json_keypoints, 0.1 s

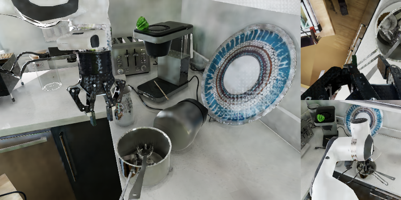R 350 -199 249, -18 -17 -97, 96 -26 -13, 40. Camera 131 -556 550, 63 56 -53, 65 -76 -2
{"arm": {"points": [371.5, -178.2, 365.6, 321.4, -191.3, 253.3, 378.4, -206.6, 245.4]}}

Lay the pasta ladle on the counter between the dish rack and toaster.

{"arm": {"points": [399.6, -230.4, 352.1, 346.1, -238.5, 240.9, 393.6, -273.5, 236.4]}}
